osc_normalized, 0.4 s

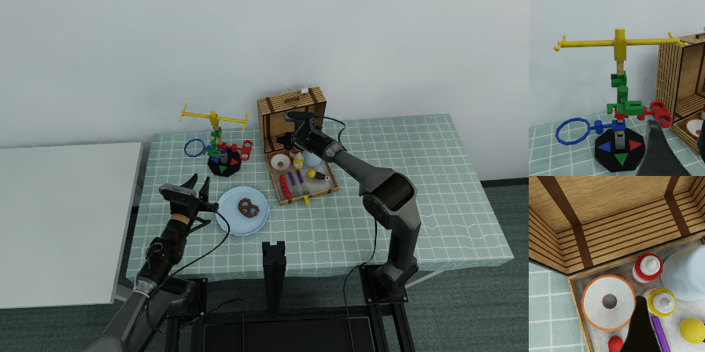R 430 -82 164, 55 -4 -84, -14 -99 -4, 43. L 257 211 259, 94 -31 -14, -32 -95 -5, 29. Camera -155 49 981, 50 -1 -87, -7 -100 -2

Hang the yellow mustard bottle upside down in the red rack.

[-0.064, 0.015, -0.123, -0.003, 0.030, -0.091, 0.11, 0.000, 0.000, 0.000, 0.000, 0.000, 0.000, 0.39]
